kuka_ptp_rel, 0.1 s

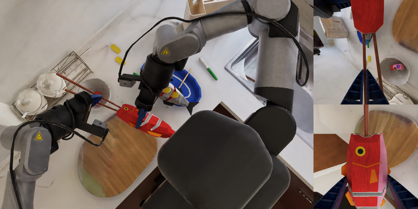R joints -90 -75 84 -115 45 -50 111, 264 -24 407, -24 66 -71, 26 -66 -70, 77. L joints -68 63 -50 -97 -66 -59 38, 419 33 421, 4 -72 -69, -17 68 -72, 5. Camera 141 30 1240, 15 -15 -98, -70 -71 0

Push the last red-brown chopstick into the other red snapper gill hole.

R: GRIP(36.7)
L: PTP_REL {A1 0.13, A2 0.29, A3 -0.02, A4 -0.73, A5 -0.11, A6 0.29, A7 -0.42}
L: GRIP(0.0)
